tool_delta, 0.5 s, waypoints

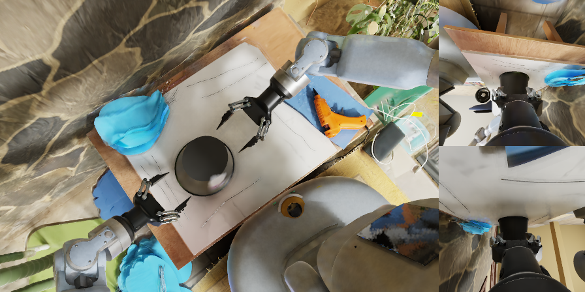R 24 941 174, -69 35 -63, 68 0 -74, 80. L -104 939 56, 60 57 56, -68 0 73, 81. Camera 1008, 0 99 16, 100 0 0

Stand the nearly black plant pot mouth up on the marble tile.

R490500526500500500499 L483499524500500500499
